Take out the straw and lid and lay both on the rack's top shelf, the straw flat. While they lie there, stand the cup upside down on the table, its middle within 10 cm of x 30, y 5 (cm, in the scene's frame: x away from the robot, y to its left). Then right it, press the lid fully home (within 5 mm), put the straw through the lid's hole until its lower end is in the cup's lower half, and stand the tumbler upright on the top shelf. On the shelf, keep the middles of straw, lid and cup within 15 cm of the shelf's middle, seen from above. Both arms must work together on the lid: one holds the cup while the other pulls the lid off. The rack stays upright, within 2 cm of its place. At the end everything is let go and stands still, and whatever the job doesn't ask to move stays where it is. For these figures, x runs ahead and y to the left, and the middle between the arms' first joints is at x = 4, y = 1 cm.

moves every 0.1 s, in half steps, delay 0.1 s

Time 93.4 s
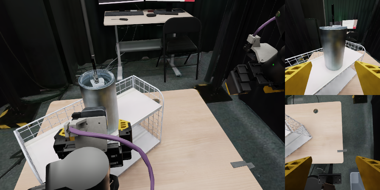C538 R571574348492588547599502513092 L474577322485503599599502515093

hold
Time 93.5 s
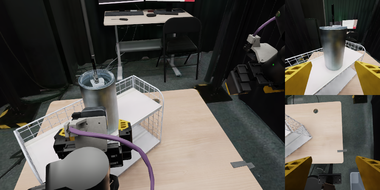C538 R571574348492588547599502513092 L474577322485503599599502515093

done
